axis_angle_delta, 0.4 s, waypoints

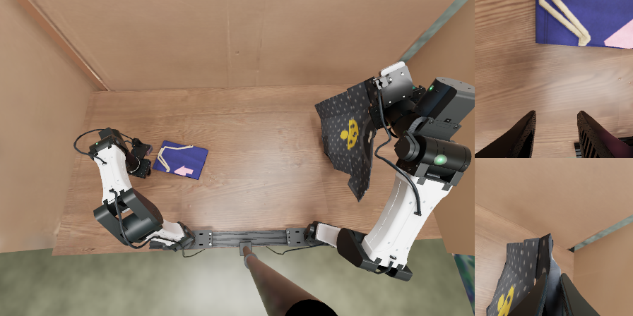R 352 -338 488, 88 -17 -45, 13 -81 57, 12. L 259 416 135, -1 0 -100, -21 -98 1, 39. Camera 29 39 930, 33 0 -94, -2 -100 -1

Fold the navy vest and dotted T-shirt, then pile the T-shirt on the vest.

right position: 2.1 4.4 -3.1; rotation: -0.32 0.91 -0.25 2.5; gripper: 0.0
left position: 0.0 0.0 0.0; rotation: -0.07 -0.95 0.29 0.4; gripper: 4.0
